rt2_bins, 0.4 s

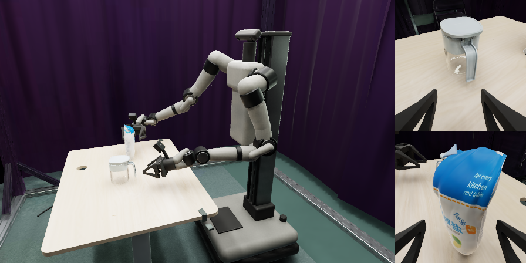R 593 -241 103, 35 91 -22, 94 -35 0, 89. L 554 95 79, 84 -46 -30, -49 -87 -1, 54. Base. Camera 667 1099 614, -30 -89 -34, -95 32 0

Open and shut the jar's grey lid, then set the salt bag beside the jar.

0 133 141 125 130 128 130 1 119 140 135 124 123 102 99 128 128 128
